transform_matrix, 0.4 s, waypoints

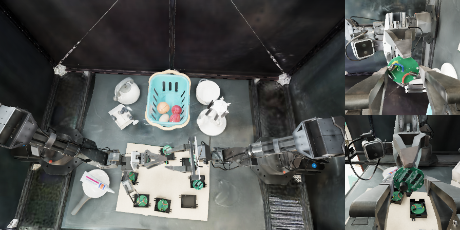R -46 -6 211, -11 99 0, 99 11 0, 41. L -46 8 212, 2 -100 -3, 0 3 -100, 43. Camera -149 -20 959, 34 1 -94, 4 -100 1
right matrix: 0.000 0.994 -0.110 -0.046 0.002 0.110 0.994 -0.006 1.000 0.000 -0.002 0.211; gripper: 0.041
left matrix: -1.000 0.003 0.022 -0.046 -0.022 0.026 -0.999 0.008 -0.004 -1.000 -0.026 0.212; gripper: 0.043

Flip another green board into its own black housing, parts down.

right matrix: 0.000 0.994 -0.109 -0.046 0.001 0.109 0.994 -0.006 1.000 0.000 -0.001 0.211; gripper: 0.054
left matrix: -1.000 0.003 0.023 -0.046 -0.023 0.026 -0.999 0.007 -0.003 -1.000 -0.026 0.213; gripper: 0.032
